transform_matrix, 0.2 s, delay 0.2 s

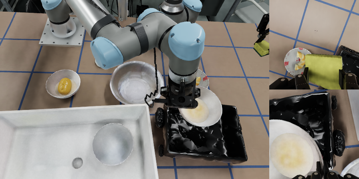R 593 216 235, 1 22 -98, -16 -96 -22, 7. L 435 506 366, 0 0 -100, 94 35 0, 47. Camera 870 18 798, -50 6 -86, 1 100 6
right matrix: 0.987 -0.160 0.012 0.593 -0.158 -0.963 0.218 0.216 -0.023 -0.217 -0.976 0.235; gripper: 0.007
left matrix: -0.346 0.938 -0.003 0.435 0.938 0.346 0.001 0.506 0.002 -0.003 -1.000 0.366; gripper: 0.047

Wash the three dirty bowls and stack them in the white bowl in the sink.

right matrix: 0.987 -0.158 0.011 0.611 -0.157 -0.964 0.215 0.268 -0.023 -0.214 -0.977 0.224; gripper: 0.000
left matrix: -0.346 0.938 -0.003 0.435 0.938 0.346 0.002 0.506 0.002 -0.002 -1.000 0.367; gripper: 0.007
